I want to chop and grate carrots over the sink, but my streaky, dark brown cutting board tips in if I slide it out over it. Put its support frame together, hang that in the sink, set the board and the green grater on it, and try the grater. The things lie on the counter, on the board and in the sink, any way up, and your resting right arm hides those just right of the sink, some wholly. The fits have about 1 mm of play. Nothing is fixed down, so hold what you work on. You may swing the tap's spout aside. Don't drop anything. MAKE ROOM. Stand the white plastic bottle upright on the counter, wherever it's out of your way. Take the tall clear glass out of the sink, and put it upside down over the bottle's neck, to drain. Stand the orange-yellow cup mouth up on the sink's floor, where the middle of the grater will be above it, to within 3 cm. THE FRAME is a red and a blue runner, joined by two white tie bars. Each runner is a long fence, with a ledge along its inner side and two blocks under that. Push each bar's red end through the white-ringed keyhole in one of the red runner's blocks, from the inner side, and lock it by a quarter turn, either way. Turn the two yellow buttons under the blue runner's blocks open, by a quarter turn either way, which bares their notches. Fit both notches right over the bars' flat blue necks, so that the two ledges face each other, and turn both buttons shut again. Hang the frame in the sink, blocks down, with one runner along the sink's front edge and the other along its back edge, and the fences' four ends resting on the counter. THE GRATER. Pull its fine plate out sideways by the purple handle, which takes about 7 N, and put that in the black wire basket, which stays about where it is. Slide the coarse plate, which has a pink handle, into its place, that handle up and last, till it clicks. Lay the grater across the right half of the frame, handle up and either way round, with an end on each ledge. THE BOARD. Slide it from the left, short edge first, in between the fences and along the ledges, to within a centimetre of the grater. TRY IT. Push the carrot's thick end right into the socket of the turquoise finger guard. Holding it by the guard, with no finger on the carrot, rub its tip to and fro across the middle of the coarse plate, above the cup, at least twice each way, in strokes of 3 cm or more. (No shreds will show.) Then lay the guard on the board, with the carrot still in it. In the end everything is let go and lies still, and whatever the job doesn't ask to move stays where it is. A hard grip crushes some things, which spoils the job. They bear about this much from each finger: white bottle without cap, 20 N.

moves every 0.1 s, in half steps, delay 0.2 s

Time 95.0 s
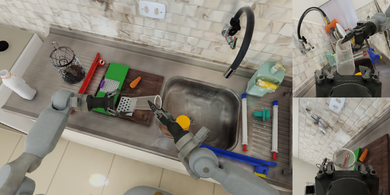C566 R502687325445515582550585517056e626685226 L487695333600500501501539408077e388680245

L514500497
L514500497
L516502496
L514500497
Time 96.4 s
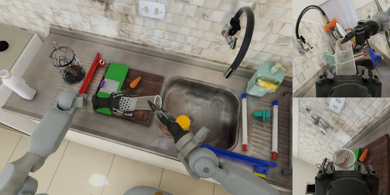C566 R502687325445515582550585517056e626685226 L493695333600500501501539408058e389681246

L500500500500500500460
L500500500500500500460
hold
hold
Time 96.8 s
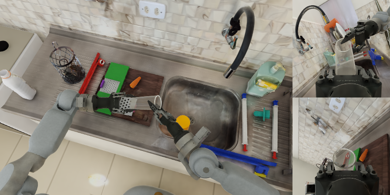C566 R502687325445515582550585517056e626685226 L493695332600500501501539408050e389681246

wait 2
R500500500500500500529
R500500500500500500529
R501500502500500500526
R503502501500500500509
R503504501
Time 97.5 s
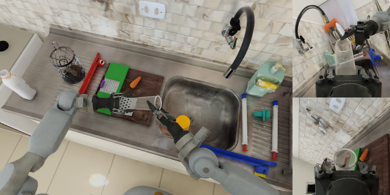C566 R502687325445515582549585518079e626685226 L493695332600500501501539408050e389681246

R503504501
R503504501
R503504501
hold
hold
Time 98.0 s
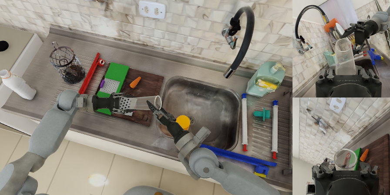C566 R502687325445514582549585518084e626685226 L493695332600500501501539408050e389681246

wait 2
R516494475 L488496507500498504490
R533490451 L477492512498494510490
R540484438 L472490515500492513490
R524486456 L484496504500496509490
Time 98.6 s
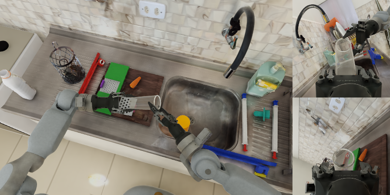C566 R504687322445515582550585517084e628684223 L491694333600502502501539408050e388680246

R509490479 L470490511499492516490
R500494496 L449486523498488526490
R500496500 L455478522500490522490
L459484517500490521490
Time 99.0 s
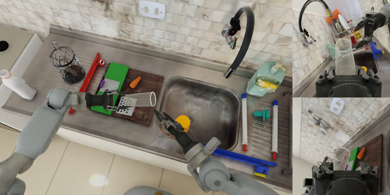C566 R509686315445515582550585517084e634682217 L484693337599513509503538408050e383671244

L449490518496488527490
L457482518500490521490
L458482515500490522490
L448490514497488529490e492482481
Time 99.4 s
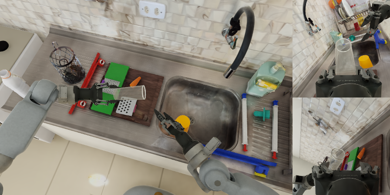C566 R509685315445515582550585518084e634682217 L475690341595528516504538408050e377655243

L462486513500494525490e499554480
L449492511496490527490e498610470
L430480521496486536490e498612471
L439472521500486530490e500610478
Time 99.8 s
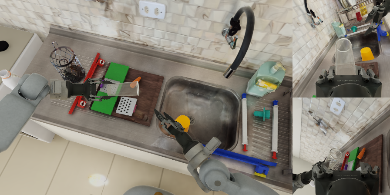C566 R509685315445515582549585518084e634682217 L468687344589540521504539408050e375636243

L428470522500484534490e501606484
L420472520498482539490e503596494
L434472517499486532490e504590500
L428466518498486535490e506572508
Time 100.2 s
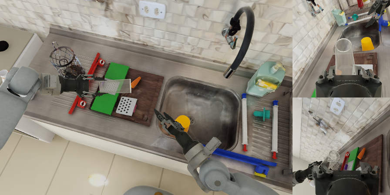C566 R509685315445515582549585518084e634682217 L458685347579556526503539408050e374637239

L419466518496484540490e507552517
L433468515499486532490e507542517
L429462515498486535490e507520521
L419460513498486539490e508496523
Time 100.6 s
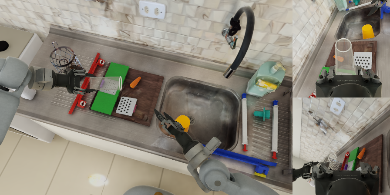C566 R509685315445515582549585518084e634682217 L449682349568567530502538408050e374640239

L443462512499490528490
L452470507499494523490
L437478504497492529490
L452470507500494522490
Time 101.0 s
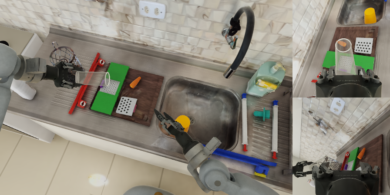C566 R509685315445515582549585518084e634682217 L434676351547582533501537407050e375639242

L453470505498494522490
L437472501496494527490
L431468502497492529490e507412492
L424466502497494529490e510408488
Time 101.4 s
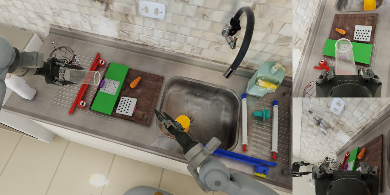C566 R509685315445515582549585518084e634682217 L425671352532589533498536407050e376633244

L428472500496496527490
L433472501497496524490
L432472500495496525490e521422493
L429470499496498527490e527420495
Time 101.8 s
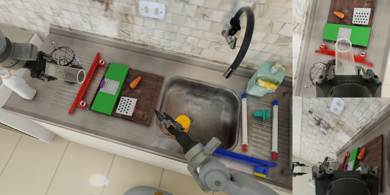C566 R509685315445515582549585518084e634682217 L413666352516593532494534406050e378618243

L426466501496498527490
L428468500495500525490
L426470501495502525490
L425470499495502525490e536436499
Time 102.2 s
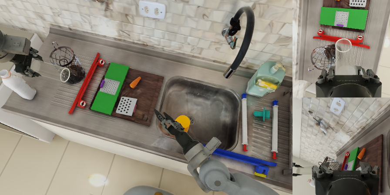C566 R509685315445515582549585518084e634682217 L400659352499595530489530405050e382603242

L450482499496500518490e532442497
L448482500496502518490
L435482501495506521490
L421472501494506523490e533456503
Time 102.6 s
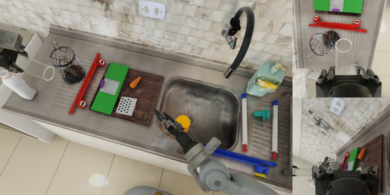C566 R509685315445515582549585518084e634682217 L387654352484595527482524405050e389592242

L450482499497502515490e537452501
L446484501497504515490
L432488504494512519490
L422482507493512522490
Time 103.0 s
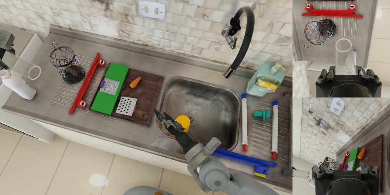C566 R509685315445515582549585518084e634682217 L376650353474593526474519405050e394585243

L424488511495514521490e532470513
L429494515497514520490e533470512
L431496507494512519490
L453500505495508512490
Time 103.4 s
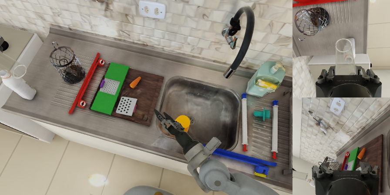C566 R509685315445515582549585518084e634682217 L363648355465590526462512408050e397582245

L463500508497506508490
L466504509497508508490e511496512
L468506508497506506490e510494511
L472500503497504506490
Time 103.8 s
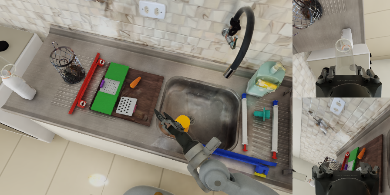C566 R509685315445515582549585518084e634682217 L355649357460587527454506411050e399582247

L476498506498504505490
L480500504500504504490
L481502503
L483502502499502503490
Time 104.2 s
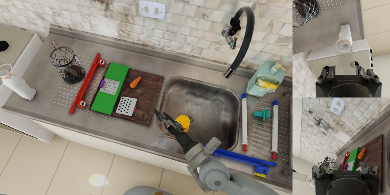C566 R509685315445515582549585518084e634682217 L351650359458587528450503413050e400582249

L483502502498502505490
L485502501498502505490
L490500498
L492500497
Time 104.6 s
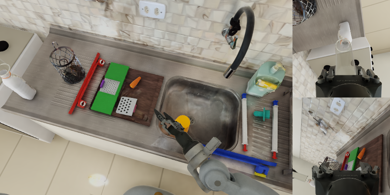C566 R509685315445515582549585518084e634682217 L348650360457586528448502415050e400582250

L492500497
L493498499
L495498498
L495498498
L496498497
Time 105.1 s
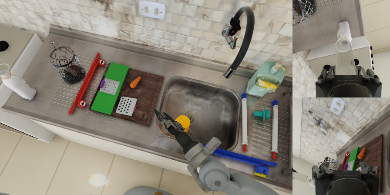C566 R509685315445515582549585518084e634682217 L348650360457586528448502415050e400582250

L496498497
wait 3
L494526501497500495490
L491548500495500491490
L489556501495500491490e460554510
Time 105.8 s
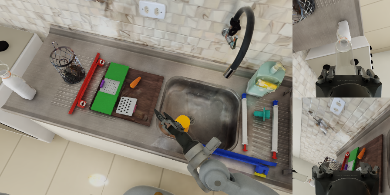C566 R509685315445515582549585518084e634682217 L347650360456586528448501415050e400582250

L495530503e460550501
L506524506
L506522506
L505530502e477532494
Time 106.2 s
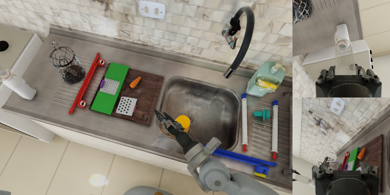C566 R509685315445515582549585518084e634682217 L345659359460588525448501414050e394591251

L502526499e475534495
L508520503
L506512503
L504514503
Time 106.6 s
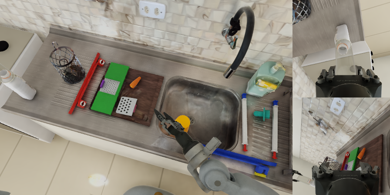C566 R509685315445515582549585518084e634682217 L345663359460588525448501414050e391595251

L503516501
L503516501e487518498
L503514501e487518498
L505508502
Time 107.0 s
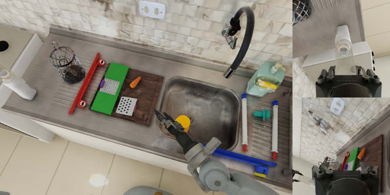C566 R509685315445515582549585518084e634682217 L345666360460588526448501415050e390596251

L504506500
L503504501
L503504501
L503504501
L502504499
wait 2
L502502499500500500526
L502500499500500500526
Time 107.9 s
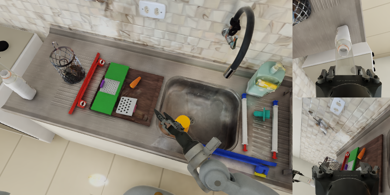C566 R509685315445515582549585518084e634682217 L345667360460588526448501415050e388598250

L500500500500500500523
L498500501500500500508
hold
hold
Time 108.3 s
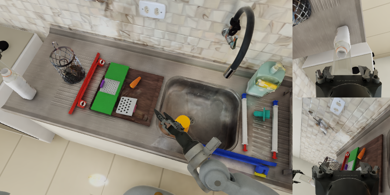C566 R509685315445515582549585518084e634682217 L346667360461588526448501415073e388598250

hold
hold
hold
hold
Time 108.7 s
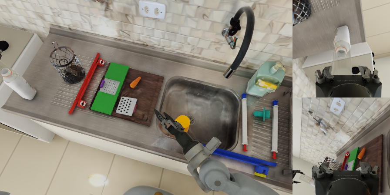C566 R509685315445515582549585518084e634682217 L346667360461588526448501415074e388598250

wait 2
R500500500500500500460 L512474493500500500526
R500500500500500500460 L525448487500500500526
R500500500500500500462 L548454488500502500519
R500500500500500500482 L566482488498504496506
